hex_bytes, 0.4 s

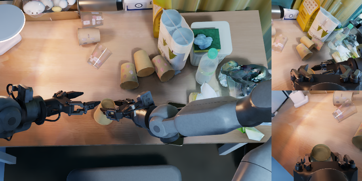R -99 1238 329, -63 71 33, 74 39 55, 55. L -143 1083 314, 71 60 37, 69 -53 -49, 88. Camera 1336, 0 95 30, 100 0 0

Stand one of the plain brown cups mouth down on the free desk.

7CF7F38367358536E57428487B77B274575B648009
